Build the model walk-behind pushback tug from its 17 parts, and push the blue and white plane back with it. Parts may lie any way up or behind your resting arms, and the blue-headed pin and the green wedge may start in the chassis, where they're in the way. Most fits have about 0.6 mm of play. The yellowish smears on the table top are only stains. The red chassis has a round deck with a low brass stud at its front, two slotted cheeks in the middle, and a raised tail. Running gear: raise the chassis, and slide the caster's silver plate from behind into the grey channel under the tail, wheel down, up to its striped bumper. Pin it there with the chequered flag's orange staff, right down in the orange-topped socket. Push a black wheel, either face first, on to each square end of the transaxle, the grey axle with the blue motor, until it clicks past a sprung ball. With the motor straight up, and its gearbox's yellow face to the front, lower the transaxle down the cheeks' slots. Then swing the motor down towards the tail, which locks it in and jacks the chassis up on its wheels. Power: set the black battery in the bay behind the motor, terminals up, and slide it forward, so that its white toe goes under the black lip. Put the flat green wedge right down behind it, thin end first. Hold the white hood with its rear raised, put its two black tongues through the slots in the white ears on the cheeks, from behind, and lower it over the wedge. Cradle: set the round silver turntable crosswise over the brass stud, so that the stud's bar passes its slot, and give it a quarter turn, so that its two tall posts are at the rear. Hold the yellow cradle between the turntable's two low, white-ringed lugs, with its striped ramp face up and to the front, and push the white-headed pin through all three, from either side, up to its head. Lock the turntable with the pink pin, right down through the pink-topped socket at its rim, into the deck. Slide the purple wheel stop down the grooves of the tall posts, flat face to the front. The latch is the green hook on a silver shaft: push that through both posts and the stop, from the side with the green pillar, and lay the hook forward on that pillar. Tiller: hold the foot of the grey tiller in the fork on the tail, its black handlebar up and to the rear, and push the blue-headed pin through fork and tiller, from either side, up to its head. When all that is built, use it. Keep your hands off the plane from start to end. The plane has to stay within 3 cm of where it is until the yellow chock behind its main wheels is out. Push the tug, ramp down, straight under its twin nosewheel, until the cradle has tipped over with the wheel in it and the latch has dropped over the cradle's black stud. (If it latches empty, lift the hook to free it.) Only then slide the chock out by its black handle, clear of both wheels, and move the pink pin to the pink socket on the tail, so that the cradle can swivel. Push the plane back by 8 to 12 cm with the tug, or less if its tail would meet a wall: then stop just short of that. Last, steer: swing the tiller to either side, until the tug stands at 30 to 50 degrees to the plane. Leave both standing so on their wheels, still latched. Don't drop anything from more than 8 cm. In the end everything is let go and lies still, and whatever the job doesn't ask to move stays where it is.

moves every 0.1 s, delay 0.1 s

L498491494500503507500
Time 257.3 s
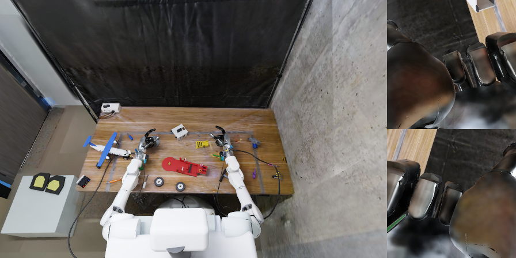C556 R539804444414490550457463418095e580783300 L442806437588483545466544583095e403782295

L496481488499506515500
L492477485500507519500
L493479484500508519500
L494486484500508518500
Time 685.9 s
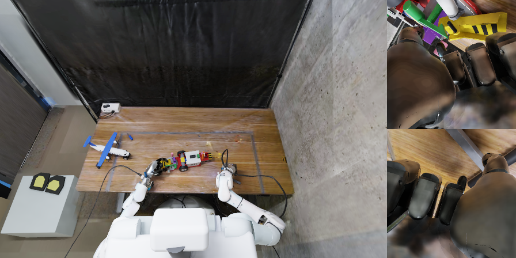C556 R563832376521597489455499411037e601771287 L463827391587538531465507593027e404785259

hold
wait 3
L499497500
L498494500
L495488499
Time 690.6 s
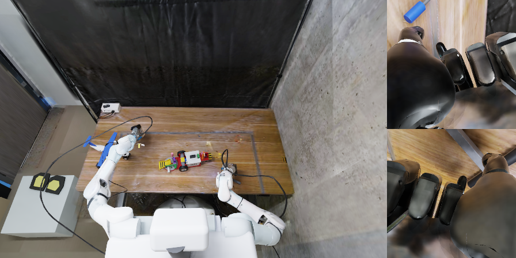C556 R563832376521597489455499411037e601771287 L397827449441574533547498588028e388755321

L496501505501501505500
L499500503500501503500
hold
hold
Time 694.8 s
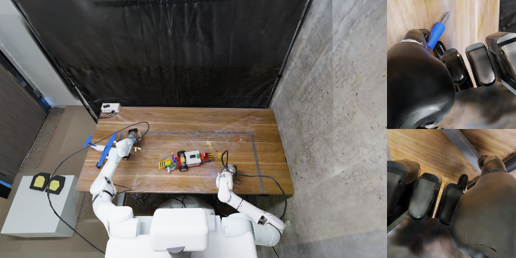C556 R565836377522597489455500411027e601772286 L387842451438571534548500588012e393757325

R502510497
R502509498
R502508498
R502508498
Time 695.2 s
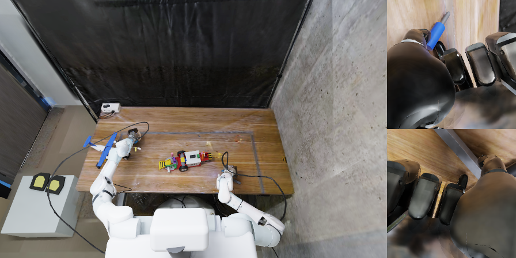C556 R566839376522597489455500410027e601772284 L387842451438571534548500588012e393757325

R501507498
R500504499
R500502499
hold
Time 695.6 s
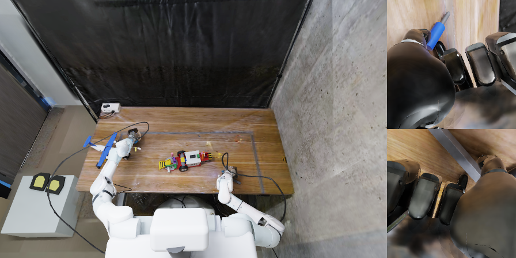C556 R566841376522597489455500411027e601773284 L387842451438571534548500588012e393757325

hold
R500501499500500500473
R500501499500500500473
R500500500500500500491
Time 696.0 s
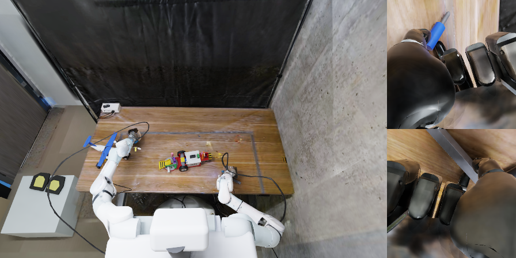C556 R566841376522597489455500411012e601772284 L387842451438571534548500588012e393757325

R500500500500500500491
R500500500500500500491
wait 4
R500485500 L503487500
R500469501 L506474500
R496456510503498507491 L521463501
R492453516505497513491 L534461501
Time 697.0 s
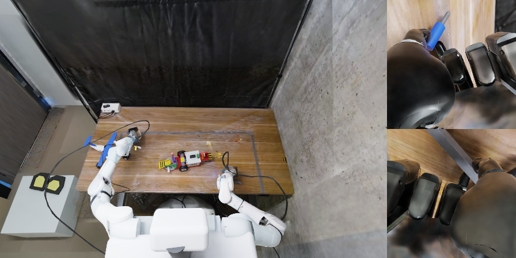C556 R565835375520597487456497410012e603770284 L388836450438571533548500588012e391756324

R494461514505497513491 L537464499
R494472511504496512491 L529467497502501500491
R494478509503496512491 L522469495503501500491
R495480509503497511491 L519468491504502500491
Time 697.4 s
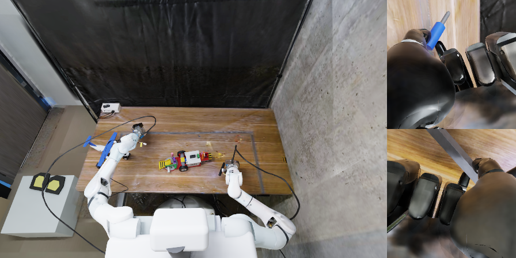C556 R561822380501600492461493408012e609762282 L400822450438570535548499588012e388755321

R495481509503498511491 L515467488504502500491
R494483508503498512491 L511466487505502500491
R498488506502499508491 L508477492504501500491
R500490506502499507491 L508478491503501500491
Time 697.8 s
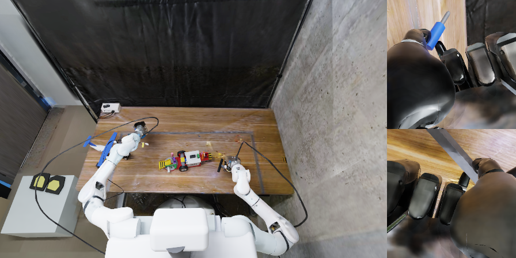C556 R558816383486599494467490406012e609762276 L406810446439568541550494586012e383753316

R495488508502498510491 L511474487503502500491
R495485510503498512491 L513466486505502500491
R499489507502500508491 L508478491504501500491
R499490507502500507491 L512483487503502500491
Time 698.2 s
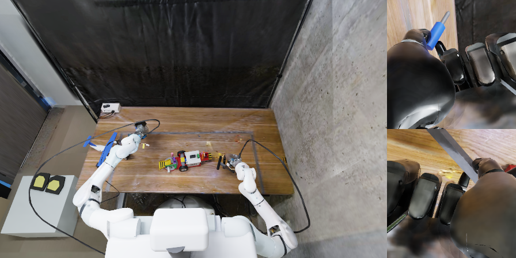C556 R555811385473596495472488405012e607765272 L410799442440566545552490585012e379752312

R494488508502498510491 L516482481502503500491
R494486511503497512491 L521477479503504499491
R499490509503499508491 L513484486502502499491
R500490509502500507491 L515488484502502500491
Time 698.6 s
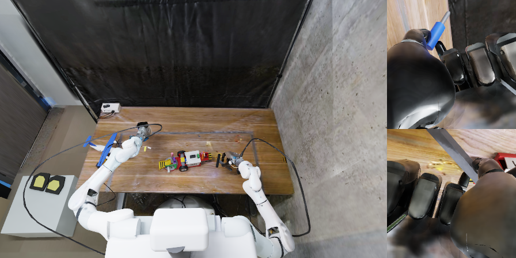C556 R552808388461592496477486404012e605768271 L417792436442564550555486582012e376750307

R495488509502498510491 L519488479502503500491
R494486511503497512491 L526487475502505499491e491491489
R499490509503499508491 L516492483501503499491e493492493
R499490509502499507491 L516494483500503499491
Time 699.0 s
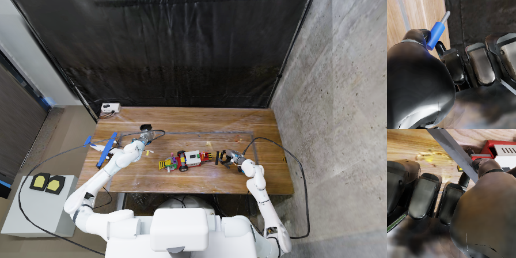C556 R550804390449586496482485403012e603771271 L425787428445563554559483579012e374748304

R494488509502498510491 L521495477500504499491
R494487512503498512491 L526492473501505499491
R497491509502499508491 L517495482501503499491
R497491509502499508491 L517497482500503499491
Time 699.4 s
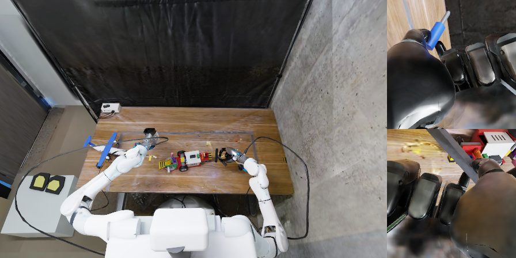C556 R547801393438579496487485402012e600773272 L433785420449564557562482576012e372747301

R494489509503497510491 L521497477500504498491
R494489511503497512491 L527496473500505497491e499506490
R497492509502499508491 L517498481499503498491e501508493
R496492508502499507491 L517500481499503498491
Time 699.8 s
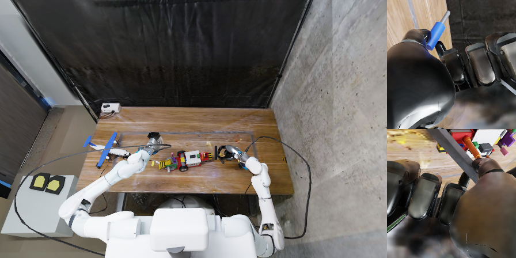C556 R545797396428570495493486401012e598776275 L441783412453565560566480573012e371747298

R493490508502497510491 L521499477499504497491
R492490510502497512491 L527499472499505496491
R496494509502499508491 L517499482500503498491
R495493508502498508491 L517500482499503497491e502509493
